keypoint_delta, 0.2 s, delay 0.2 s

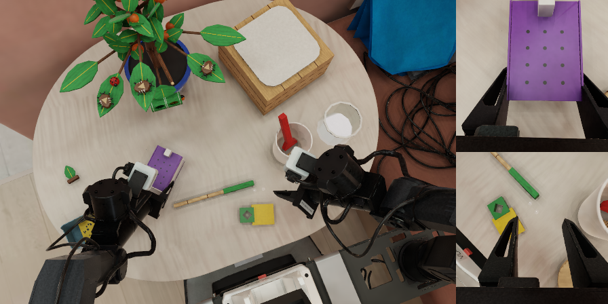R 116 806 119, -62 75 21, 47 14 87, 41. L -153 876 133, 31 69 65, 90 0 -43, 60. Camera 910, 0 98 22, 100 0 0

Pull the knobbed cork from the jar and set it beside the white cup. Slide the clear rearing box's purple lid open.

R389516523474475498473473517 L500500500487500506512500494
